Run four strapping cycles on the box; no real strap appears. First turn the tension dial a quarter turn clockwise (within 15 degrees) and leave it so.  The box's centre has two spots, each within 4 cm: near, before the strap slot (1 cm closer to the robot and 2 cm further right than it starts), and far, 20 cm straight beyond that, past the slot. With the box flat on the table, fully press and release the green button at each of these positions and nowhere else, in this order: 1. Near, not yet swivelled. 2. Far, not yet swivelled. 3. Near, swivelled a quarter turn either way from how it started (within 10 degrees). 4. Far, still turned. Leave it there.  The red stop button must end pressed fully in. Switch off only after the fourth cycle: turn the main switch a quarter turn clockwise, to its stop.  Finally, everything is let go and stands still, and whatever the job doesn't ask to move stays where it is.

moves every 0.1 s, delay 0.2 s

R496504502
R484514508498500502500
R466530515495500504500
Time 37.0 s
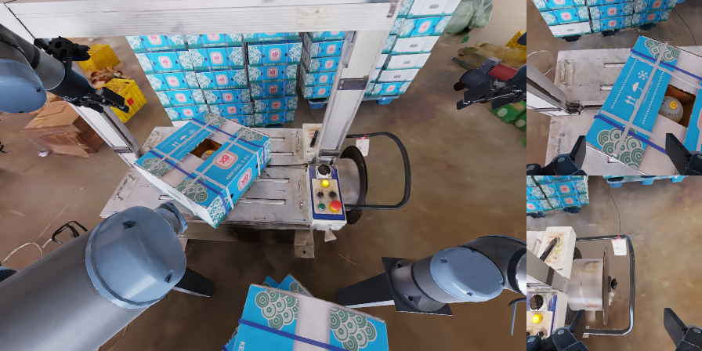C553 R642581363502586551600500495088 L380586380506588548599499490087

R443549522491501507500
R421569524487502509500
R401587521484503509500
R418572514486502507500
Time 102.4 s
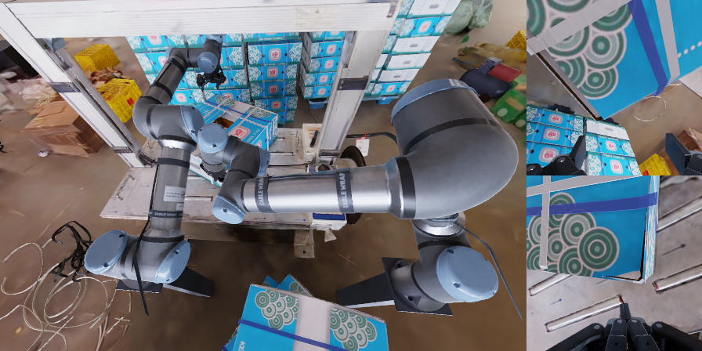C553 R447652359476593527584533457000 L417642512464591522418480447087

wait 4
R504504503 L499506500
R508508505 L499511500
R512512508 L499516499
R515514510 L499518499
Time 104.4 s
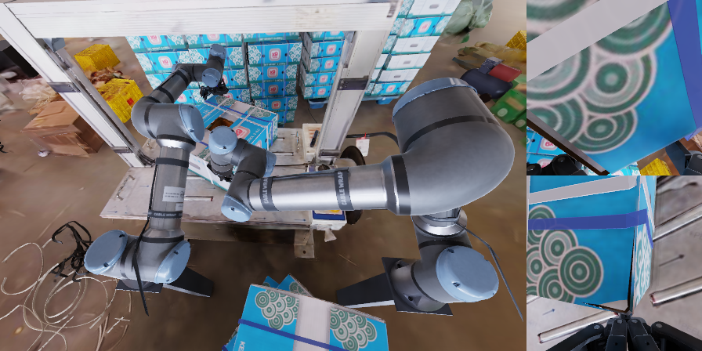C553 R451658363476593527584534457000 L417658511464591522418480447087

R503499501 L496499497499499500500
R504498501500500499500 L495499497
R504497501 L494499497498498500500
R504496500499499499500 L493499497497498500500
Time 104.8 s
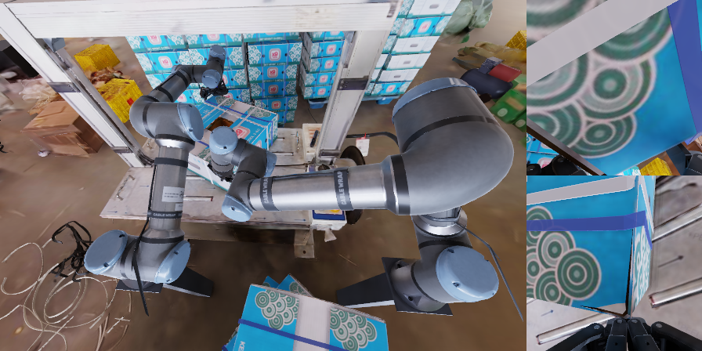C553 R452659363476593527584533457000 L417658510464591523418481447088

R505496501 L493499498497497500500
R505495501499499498500 L492500498497497499500
R506495502 L492500498497497499500
R506495502499499498500 L490500498497497499500
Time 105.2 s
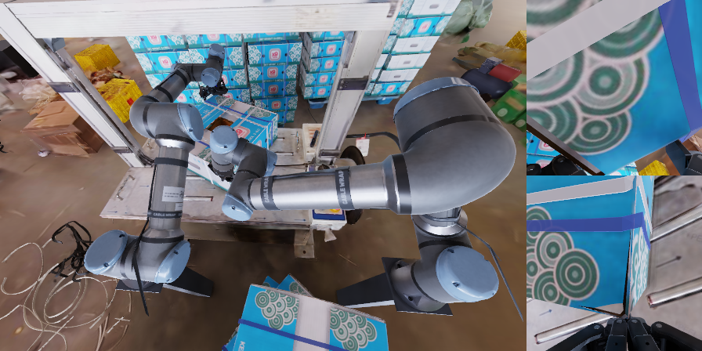C553 R453658363477594526584532457000 L416657510464591521418480446088

R506495503499499498500 L489500498497497499500
R506495503499498498500 L489500498497497499500
R506495503499498498500 L489499498497497499500
R507495503499498498500 L489499498497497499500
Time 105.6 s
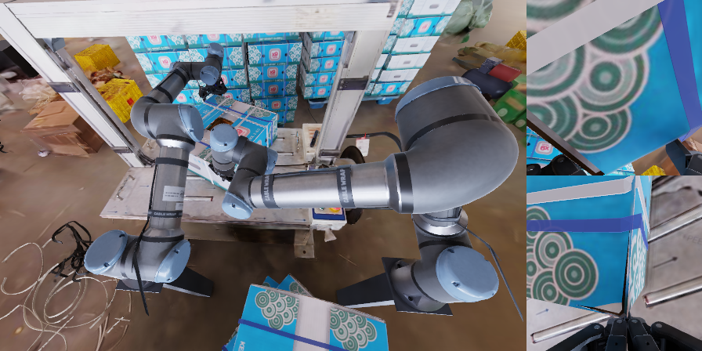C553 R454658363478595524586530458000 L415657509465592518419480445088

R507495503 L489499497497497499500
R507495503500498498500 L489499497498497499500
R507495504500498498500 L488499497498497499500
R508495504500498498500 L488498497498497499500
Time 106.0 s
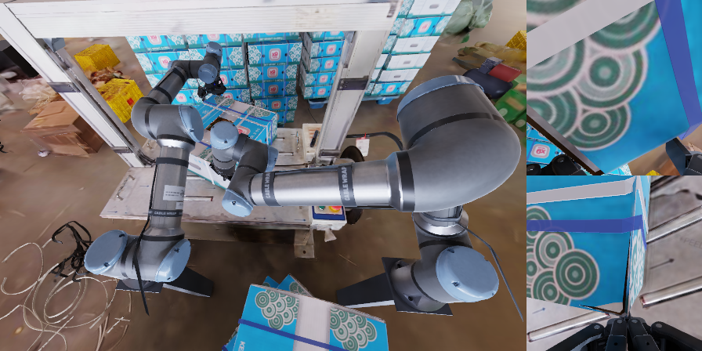C553 R455657363479595523587528460000 L413657509466593515420480444088

R508495504499498498500 L488498497498496499500
R508495504499498498500 L488498497498496499500
R509495504499498498500 L488498496498496499500
R509495504499497498500 L487499496498496499500
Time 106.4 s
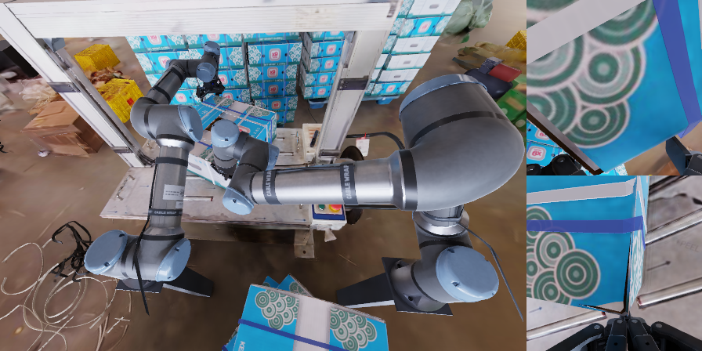C553 R457657363481596521588527461000 L411657508467593513421480442088

R509495504500497498500 L487499496498497499500
R510495504500497498500 L486499496499497498500
R510495504500497498500 L486499496499496498500
R510495504500497498500 L486498495499496498500
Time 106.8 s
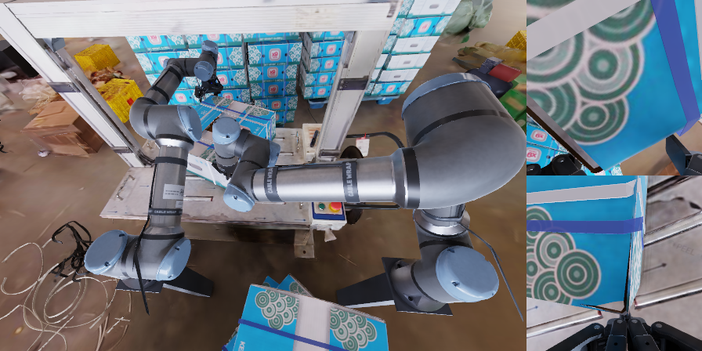C553 R458656363482596520590525463000 L409657507468594511422480440088

R511495504500497497500 L485497495499496498500
R500500500500500500500 L500500500500500500500
R500500500500500500500
R494502499
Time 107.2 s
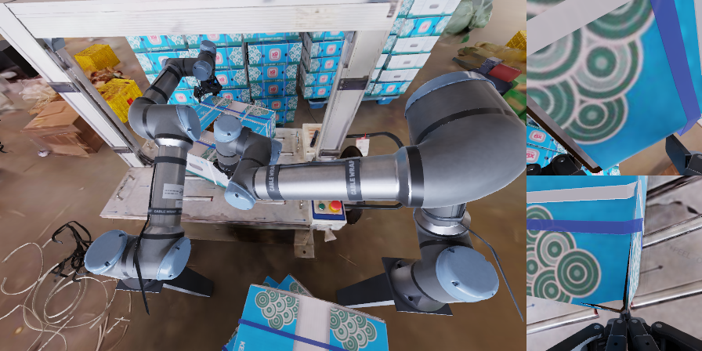C553 R460656363483597519591523466000 L408658507469594510423481439088

R494502499
R494501499
R495500499
R497499499
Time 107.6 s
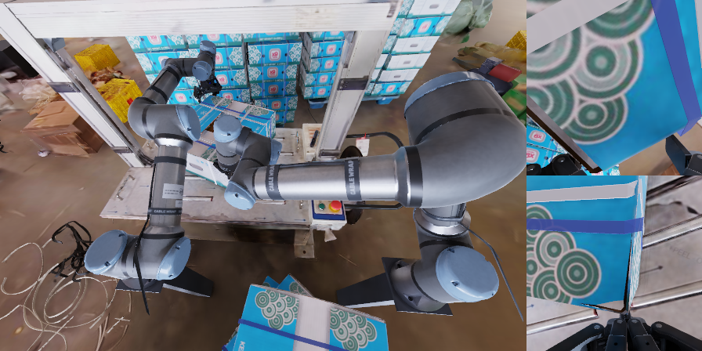C553 R460656363482597519591523465000 L408657507469594510423481439088

R498499499
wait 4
R498503502500502499500 L500500501
R495507504500504499500 L501500502499500499500
R495507504500503499500 L502500501
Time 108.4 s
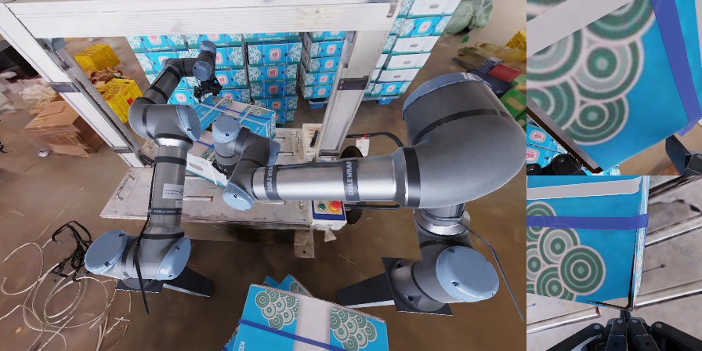C553 R458656363482596519591524465000 L409657507468594510423481440087

R496506503 L504501499
R499503502 L503501498
R501501501 L501501498
R503500501 L499500498
